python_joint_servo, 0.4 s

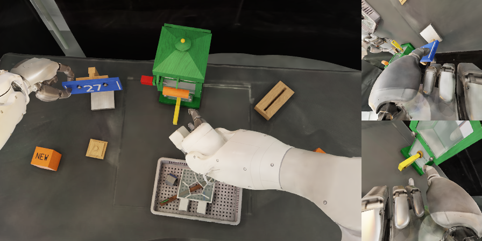R joints 100 -13 -42 83 128 -35 30, 522 -10 66, 80 43 -42, 46 2 89, 44, tips -52 -67 200, -49 -121 200, -25 -77 96, -5 -80 91, 13 -87 82. L joints 102 -42 -50 56 -53 -4 19, 593 316 126, 5 -35 -93, 99 12 0, 8, tips -40 86 191, -40 102 191, -25 77 98, -4 79 93, 14 85 83. Camera 237 13 950, 30 0 -95, 1 -100 0
right.servo_j([1.747, -0.232, -0.734, 1.455, 2.232, -0.616, 0.516])
right.gripper.move(0.044)
right.move_thumb(-0.052, -0.067, 0.200)
right.move_index(-0.049, -0.121, 0.200)
right.move_middle(-0.025, -0.077, 0.096)
right.move_ring(-0.005, -0.080, 0.091)
right.move_little(0.013, -0.087, 0.082)
left.servo_j([1.778, -0.736, -0.880, 0.979, -0.919, -0.062, 0.327])
left.gripper.move(0.008)
left.move_thumb(-0.040, 0.086, 0.191)
left.move_index(-0.040, 0.102, 0.191)
left.move_middle(-0.025, 0.077, 0.098)
left.move_ring(-0.004, 0.079, 0.093)
left.move_little(0.014, 0.085, 0.083)

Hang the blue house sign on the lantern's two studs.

right.gripper.move(0.046)
right.move_thumb(-0.052, -0.068, 0.200)
right.move_index(-0.049, -0.120, 0.200)
left.servo_j([1.788, -0.743, -0.882, 0.995, -0.922, -0.063, 0.320])
left.gripper.move(0.000)
left.move_thumb(-0.040, 0.085, 0.191)
